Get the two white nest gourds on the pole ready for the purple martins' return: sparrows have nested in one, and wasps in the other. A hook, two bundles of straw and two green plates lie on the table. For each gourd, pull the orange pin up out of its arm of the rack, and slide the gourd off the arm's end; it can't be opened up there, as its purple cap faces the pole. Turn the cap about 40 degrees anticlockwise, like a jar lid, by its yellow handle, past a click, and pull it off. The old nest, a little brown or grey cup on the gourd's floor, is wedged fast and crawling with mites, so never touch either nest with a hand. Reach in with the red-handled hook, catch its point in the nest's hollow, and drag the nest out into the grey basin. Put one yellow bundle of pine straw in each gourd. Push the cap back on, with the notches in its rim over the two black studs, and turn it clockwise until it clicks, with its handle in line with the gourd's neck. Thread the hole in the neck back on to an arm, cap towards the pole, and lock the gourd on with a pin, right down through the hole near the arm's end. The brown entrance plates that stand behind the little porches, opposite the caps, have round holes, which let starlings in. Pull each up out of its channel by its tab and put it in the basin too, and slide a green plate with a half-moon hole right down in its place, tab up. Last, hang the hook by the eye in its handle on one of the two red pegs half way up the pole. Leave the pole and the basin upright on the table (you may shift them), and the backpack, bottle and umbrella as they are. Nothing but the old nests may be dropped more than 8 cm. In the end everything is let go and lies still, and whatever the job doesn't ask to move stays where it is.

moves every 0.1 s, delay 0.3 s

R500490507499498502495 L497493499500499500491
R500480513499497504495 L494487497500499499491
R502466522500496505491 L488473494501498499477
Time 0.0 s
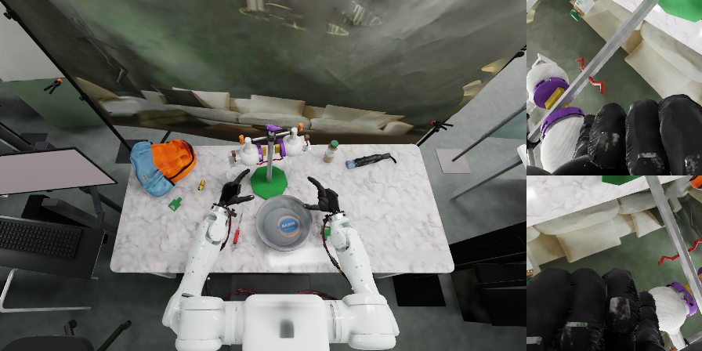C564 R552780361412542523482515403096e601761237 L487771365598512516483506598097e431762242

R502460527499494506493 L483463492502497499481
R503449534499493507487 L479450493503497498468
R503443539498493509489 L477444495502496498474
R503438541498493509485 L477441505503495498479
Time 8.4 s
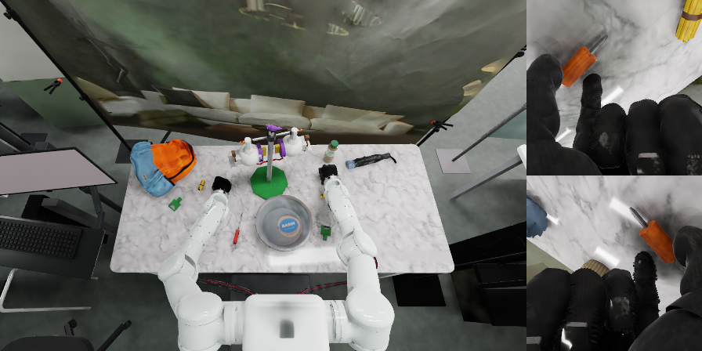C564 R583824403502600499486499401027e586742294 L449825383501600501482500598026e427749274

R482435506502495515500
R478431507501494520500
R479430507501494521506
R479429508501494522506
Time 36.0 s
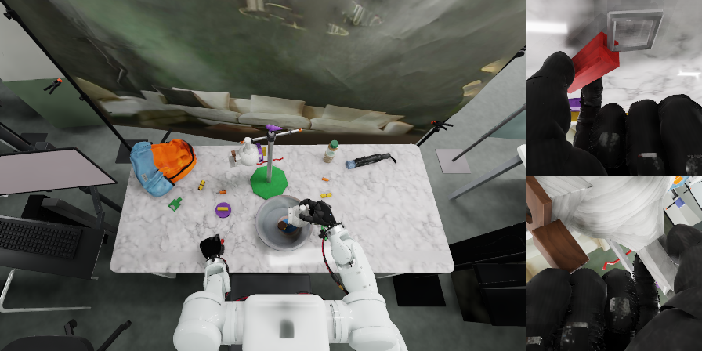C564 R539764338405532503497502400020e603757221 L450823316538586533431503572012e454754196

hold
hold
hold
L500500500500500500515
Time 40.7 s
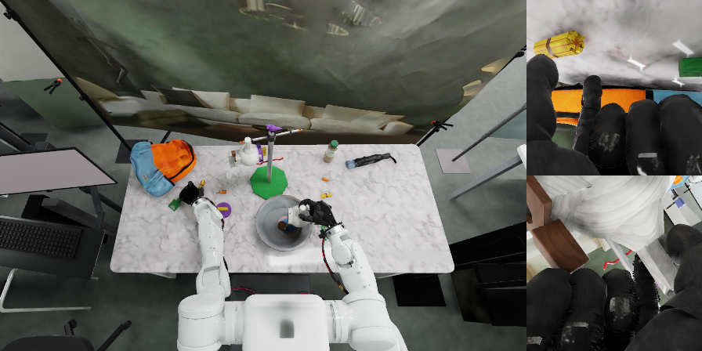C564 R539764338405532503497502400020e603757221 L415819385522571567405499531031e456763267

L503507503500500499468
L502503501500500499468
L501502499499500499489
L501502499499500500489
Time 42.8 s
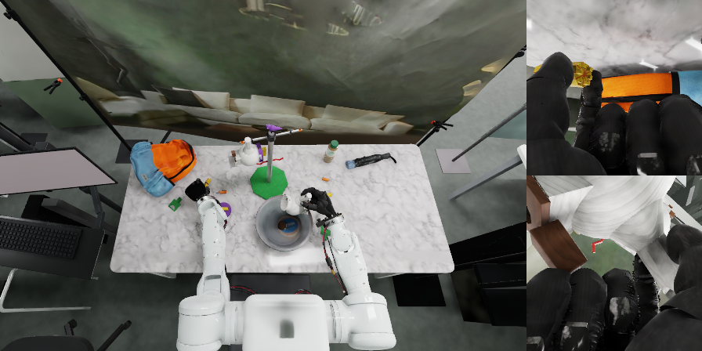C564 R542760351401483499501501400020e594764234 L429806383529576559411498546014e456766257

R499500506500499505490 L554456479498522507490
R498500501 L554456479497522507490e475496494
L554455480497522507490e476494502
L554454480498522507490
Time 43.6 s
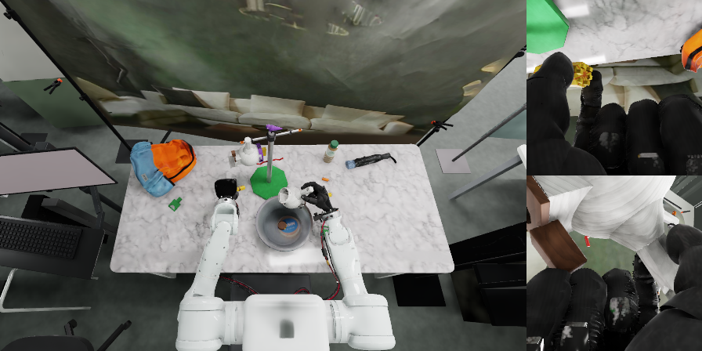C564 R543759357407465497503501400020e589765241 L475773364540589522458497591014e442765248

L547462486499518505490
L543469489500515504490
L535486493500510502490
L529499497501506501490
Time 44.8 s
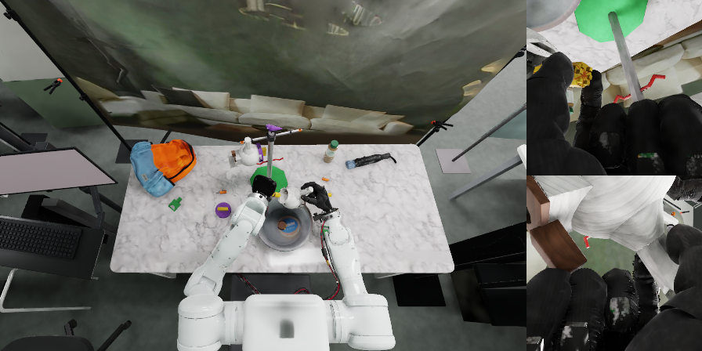C564 R543759356407464496503501400020e589765241 L509758355534594502495500600014e447763264

L506504500501498499490
L511508501501497498490
L516514499
L516515499
L515513499
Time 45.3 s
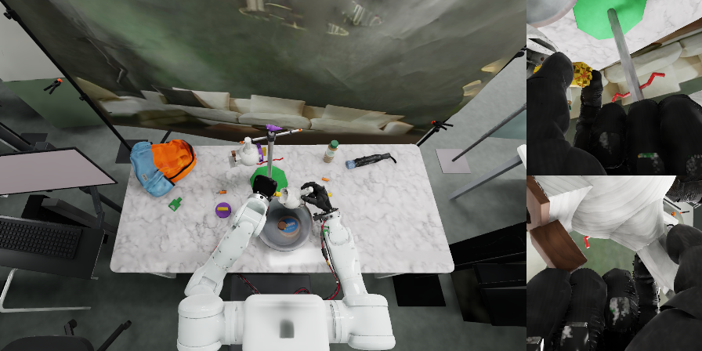C564 R543759356407464496503501400020e589765241 L510759355535593504493498600014e448763263

L512511500
L506507500499500499516
L502503500499500500516
L500501500500500500512
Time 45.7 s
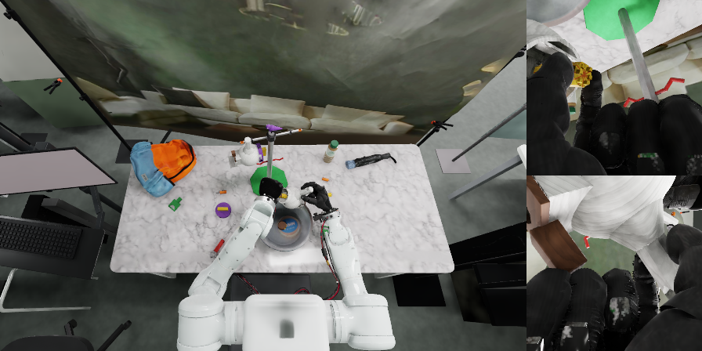C564 R543759356407464496503501400020e589765241 L517764355536593504492499600014e451764262

hold
hold
hold
hold
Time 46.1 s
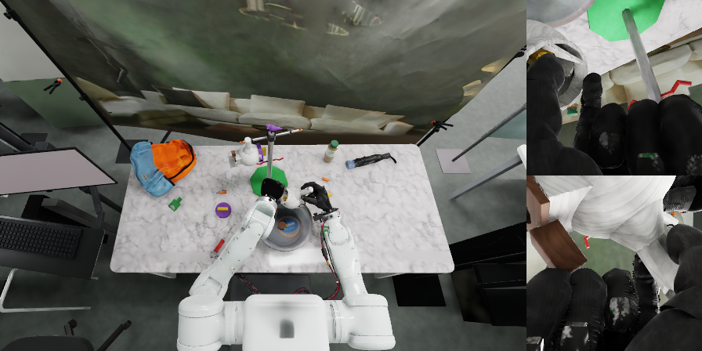C564 R543759356407464496503501400020e589765241 L517765355537593503492499600024e452764262

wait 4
L493495500
L486489500
L477489501500500501500
L472493501501500502500
L461509503501500505500
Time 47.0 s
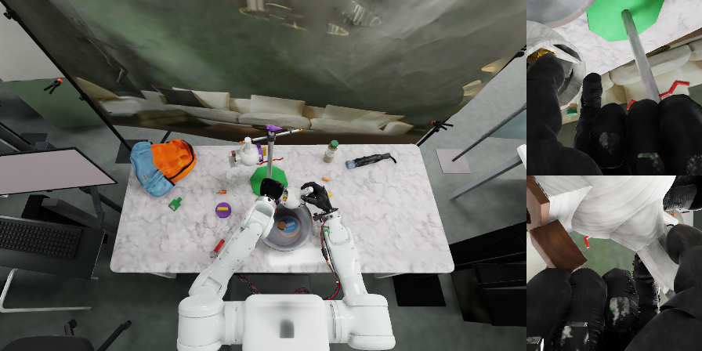C564 R543759356407464496503501400020e589765241 L516764355537593503493500600024e450764262

L453524502500501508500
L445537502499501510500
L443542503499501510500
L441547503498500510500
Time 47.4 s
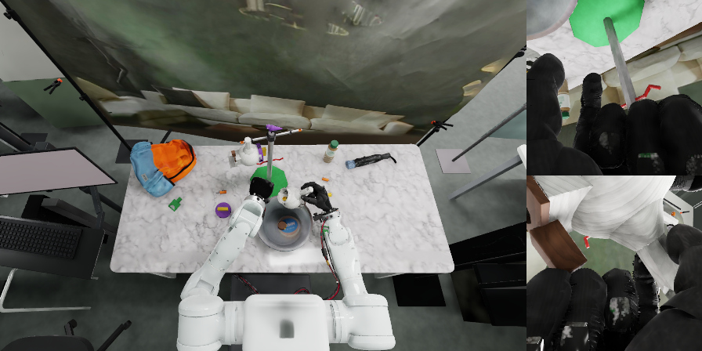C564 R543759356407464496503501400020e589765241 L503764355532595503494498600024e442763259

L442547502498500511500
L442547502498501511505
L442546502499501511505
L446543502499501510500
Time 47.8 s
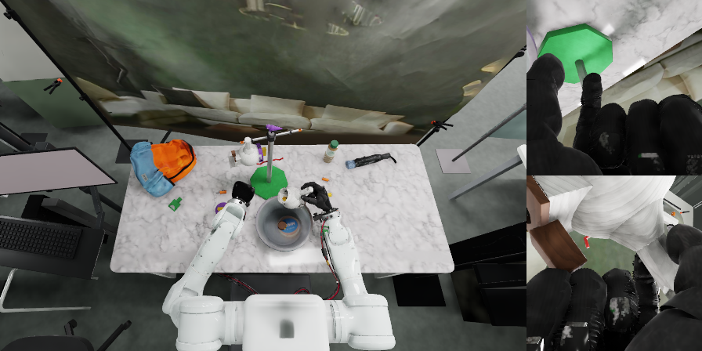C564 R543759356407464496503501400020e589765241 L481781357519598503496498600024e429760250

L452541500498501509500
L465536500498500506500
L476532500499500504500
L489525500
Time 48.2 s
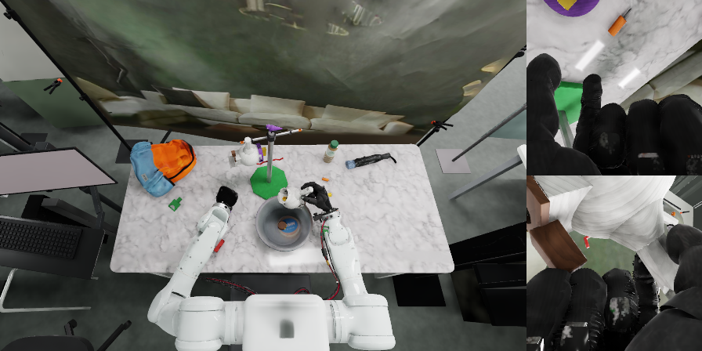C564 R543759356407464496503501400020e589765241 L460798358505600502499498600027e421756245

L496521498
L501511499
L502504499
hold
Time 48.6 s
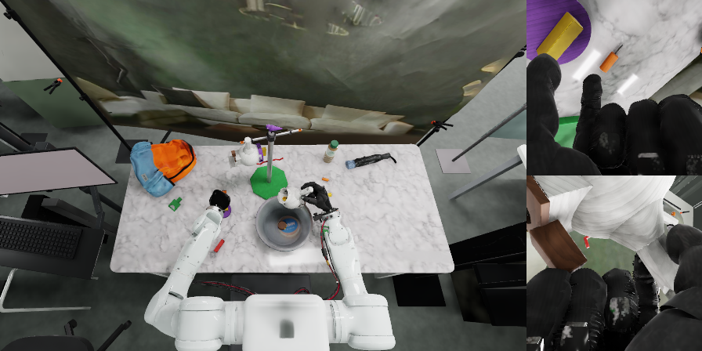C564 R543759356407464496503501400020e589765241 L451809358500600501499499600027e419755244

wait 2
L501506500499501500500
L500512499
L500518500499501499500
L500521500
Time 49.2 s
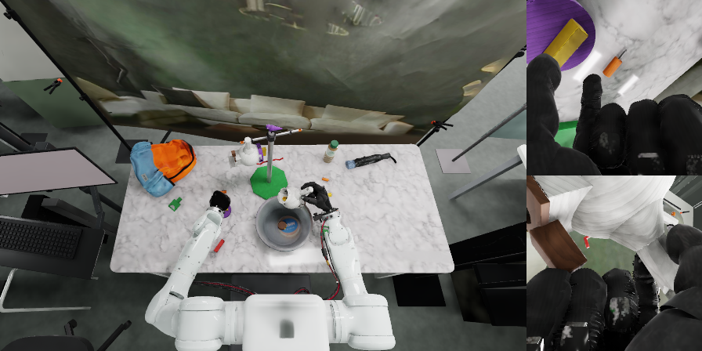C564 R543759356407464496503501400020e589765241 L451811358500600500499500600027e419755244

L500518500
L500513500
L501505502500501500471
L500501502500501500471
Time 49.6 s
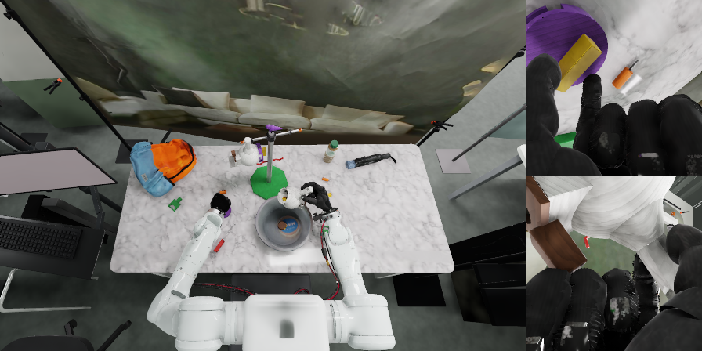C564 R543759356407464496503501400020e589765241 L451819357501600499500501600027e421756245

L500499501500500500493
L500499501500500500493
L500499501500500500493
hold
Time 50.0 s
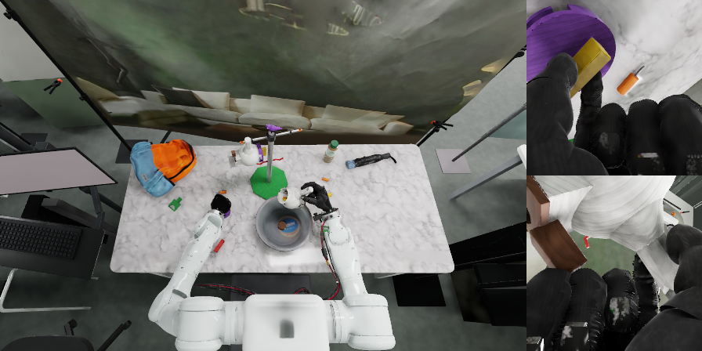C564 R543759356407464496503501400020e589765241 L451821357501600499501501600010e421756245

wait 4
R498498499501500495490 L500492500
R495495498502500490490 L500484500
R490489495505501482490 L504473500500499496493
R486485492507500476490 L508468498499497492493
R484481490508499474490 L520462497497494482493
R483481490509500473490 L530460496494491473493
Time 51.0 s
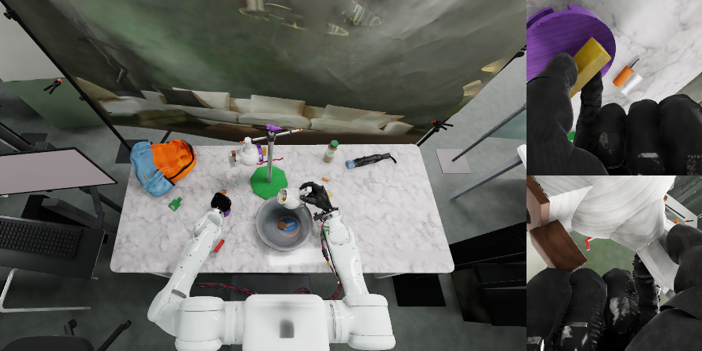C564 R541758356403475496503503400020e591765241 L452816358502600499500501600010e421756245

R485483491508499478490 L535462497494489470493
R487485492506499482490 L535465497494489469493
R491490495504500486490 L535468496493489468493
R492491496503499490490 L534469496493488469493
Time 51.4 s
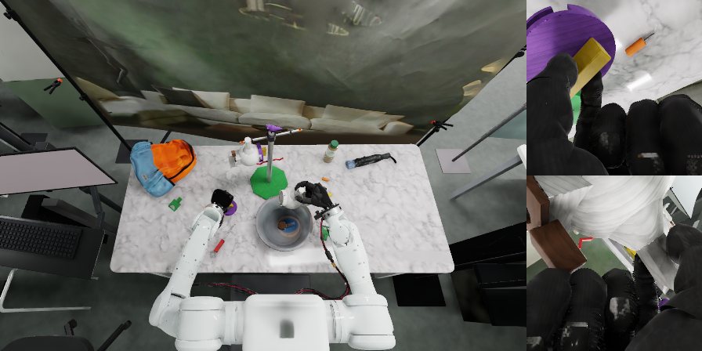C564 R534752352401517495507513401020e598762240 L463799356538592493490511599010e424758243

R496496498502499495490 L535469495493488469493
R499497499 L536469495493489468493
L536469495493489468493
L536470494492489468493
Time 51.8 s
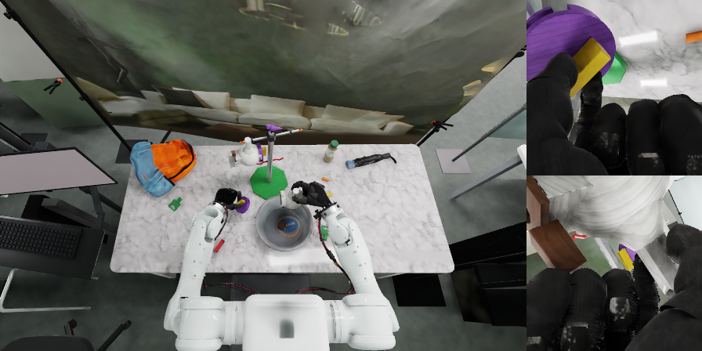C564 R531749351405531496510516402020e601761240 L479786355576564495483527595010e435764240

L537471494492489468493e538507486
L538472495493489469493e541505485
L536480496495493478493
L535487497496496486493
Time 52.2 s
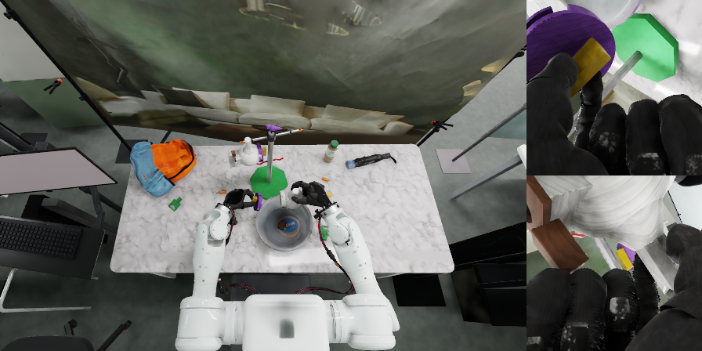C564 R531749351405531496510516402020e602761241 L492774353596528503485543589010e449767237

L525494499498498493493
L519498499
L508501499
L503502499
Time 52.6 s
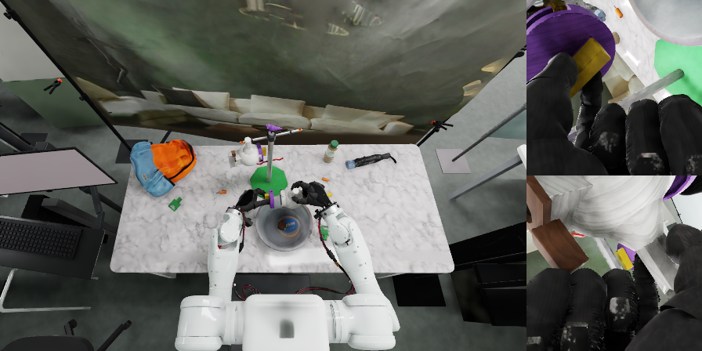C564 R531749351405532496510516402020e602761241 L506766353599500511490552585010e461769233

hold
hold
hold
hold
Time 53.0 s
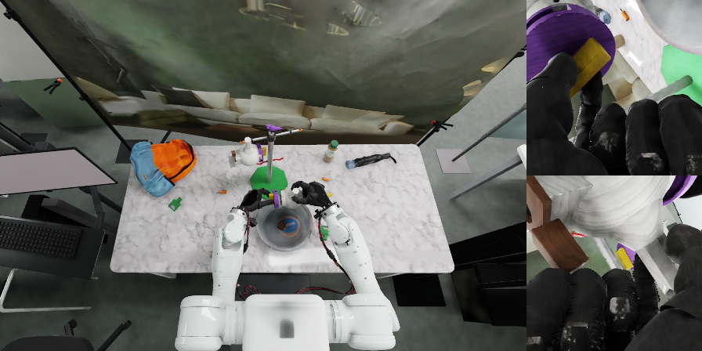C564 R531749351405532496510517402020e602761241 L509766353599499511491552585010e464769233

L502502500
L505502500499500500493
L506502500499501500493
L506501501
L507500502
L508499501
L506498501
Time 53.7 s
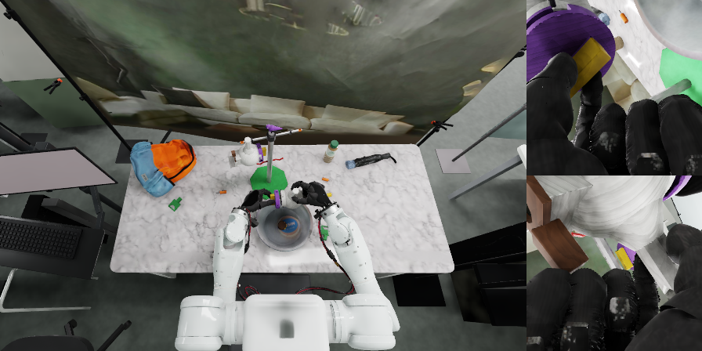C564 R531749351405532496510517402020e602761241 L511767353599499511491553584010e464769234

L506499501
L507499501
L507499501
L508499501
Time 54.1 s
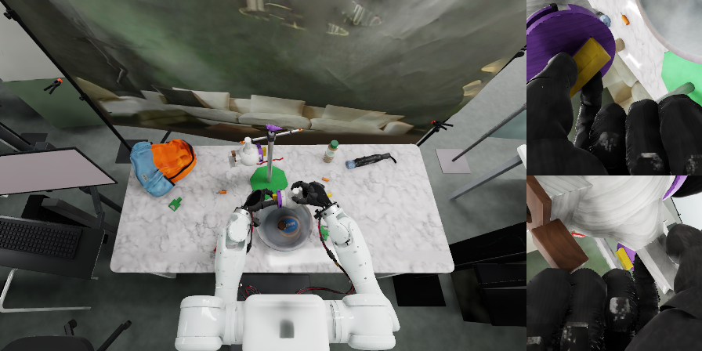C564 R531749351405532496510517402020e602761241 L513767353599499511491553585010e465769234

L508499501
L506499500
L503499500
hold
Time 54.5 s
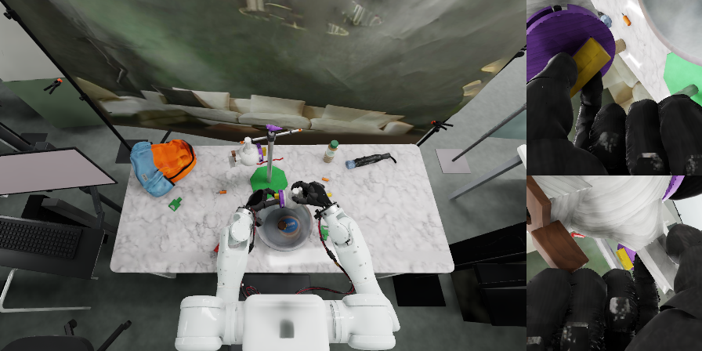C564 R531749351405532496510516402020e602761241 L516767353599499511491553585010e466768234

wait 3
L501499500505501501493
L501499499510501501493
L501501497519500502493
R499501499 L500502496526500502493
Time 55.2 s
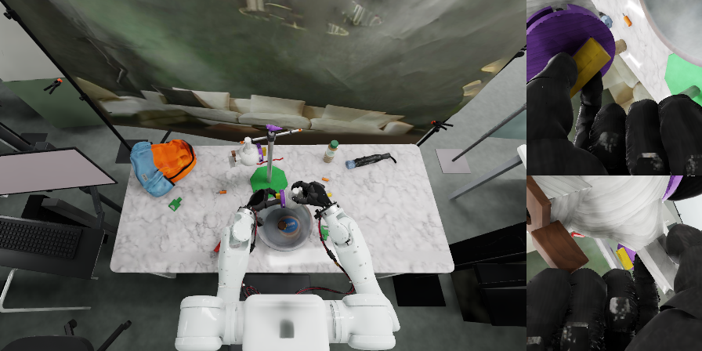C564 R531749351405532496509517402020e602761241 L517767354599499511491551585010e466768234

R499502499 L500503495529500503493
R499502499 L501504495530500503493
R500502500 L501504495526501502493
L501504496521501502493
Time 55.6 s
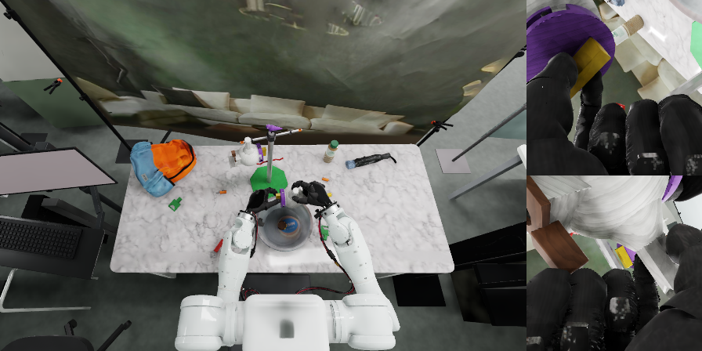C564 R531748351405531496509517402020e602761241 L517766354599499511489521597010e465768232

L501502498515501502493
L502501499510501501493
L501501499505501501493
hold
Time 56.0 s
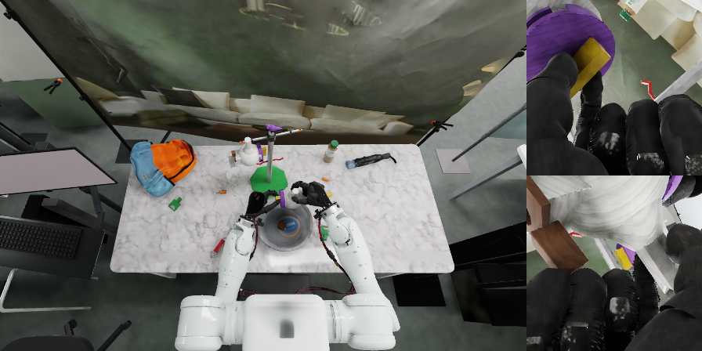C564 R531749351405532496510517402020e602761241 L516766352599498511489483598010e462769233

hold
hold
L500499499501501501525
L500499499500500501525
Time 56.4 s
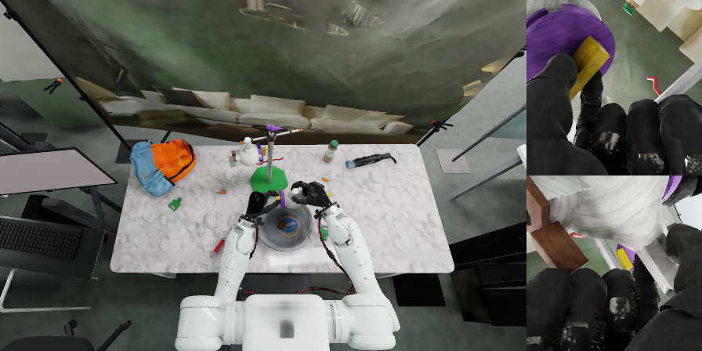C564 R531749351405532496510517402020e602761241 L517766352599498511489479597010e461769235

L500500499500500500516
hold
L492499499
L484498499
R503496509499500500490 L473496501
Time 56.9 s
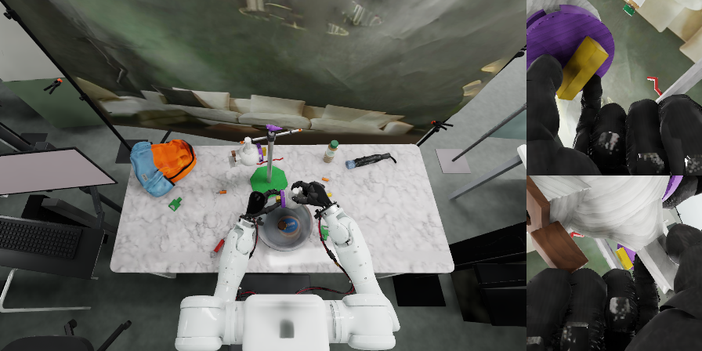C564 R531749351405532496510517402020e602761241 L517766352599499510490479597027e461769235

R506492518498499500490 L467493502499498501500
R511484532498498499490 L462481510497497503500
R516480542498498499490 L459470516496496505500
R520473554498497499490 L457459522496495506506
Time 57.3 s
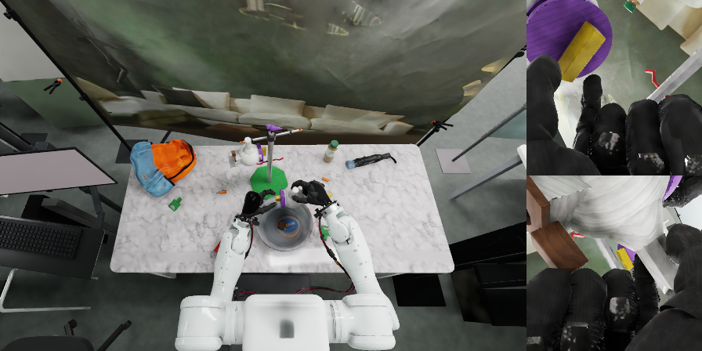C564 R531748353405531495511515402020e602760244 L511765351600499509491479597029e457769234

R522471560497496499490 L457453525496494506506
R523469563497497499490 L458450527496494506506
R523469563497497499490 L458449527496494507500
R519471558497497500490 L460449530496494507505
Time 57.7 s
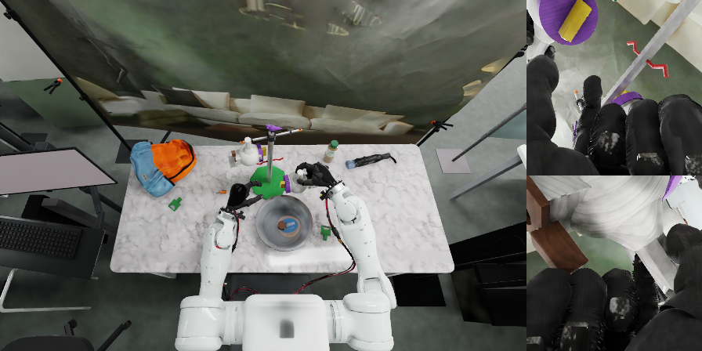C564 R538739373406532487517509402020e601755265 L494751359599507514487487598033e449767238

R518472554497497500490 L461449532496494506500
R512478544497497500490 L468453535496495506500
R508480536497499500490 L474457537497495505500e480480548
R498487522 L485468537497496504500
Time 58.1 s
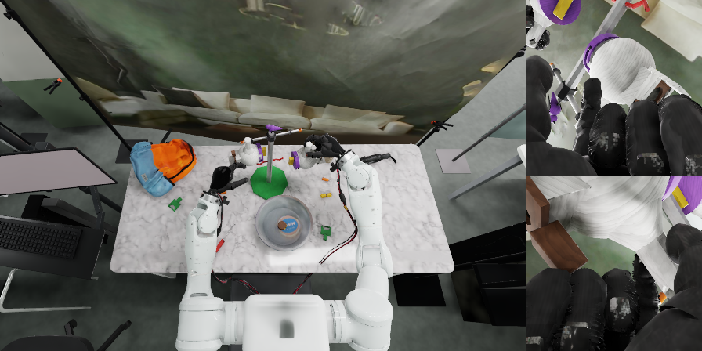C564 R546729396408532480523504403020e598742288 L479733370596518519481495598038e441764250

R491492511499499500490 L495477535497497504500
R486497502 L505488525498498502500
R486499499 L510495517
R491499498 L512502510
